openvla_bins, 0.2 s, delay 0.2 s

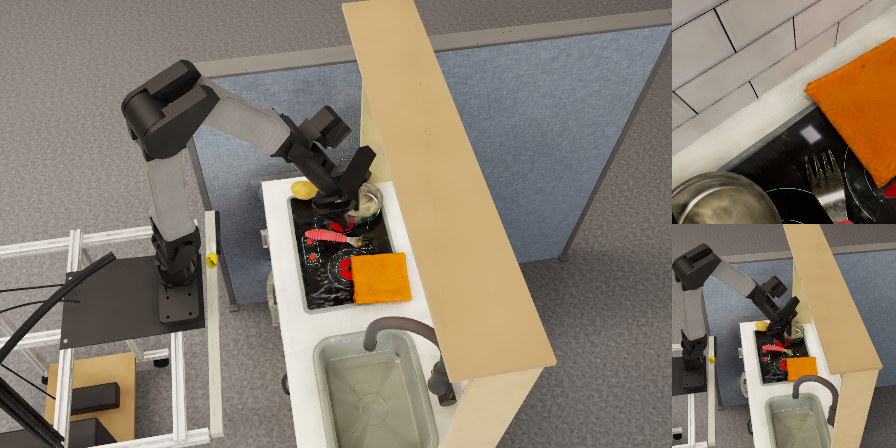R 25 -17 1294, 64 62 46, -43 78 -45, 43. Camera 1124, -1 -59 -81

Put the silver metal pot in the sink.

128 128 129 128 129 127 0
